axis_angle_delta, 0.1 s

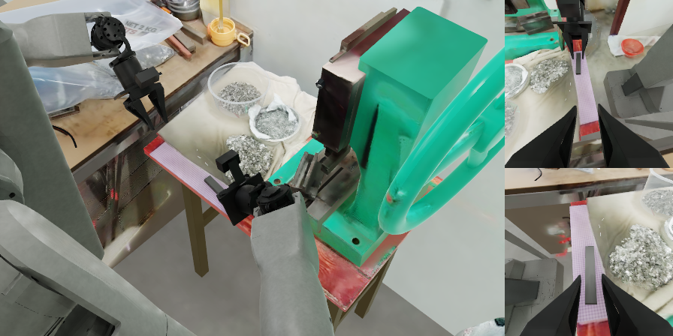R 453 -19 23, 8 76 -64, 99 -11 0, 32. L 445 182 106, -11 -76 -65, -99 14 1, 33. Camera -7 -512 1004, 45 41 -80, 69 -73 1

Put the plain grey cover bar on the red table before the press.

right position: 0.1 -0.1 0.1; rotation: -0.54 -0.82 0.20 0.3; gripper: 3.2
left position: 0.0 0.0 0.0; gripper: 3.4
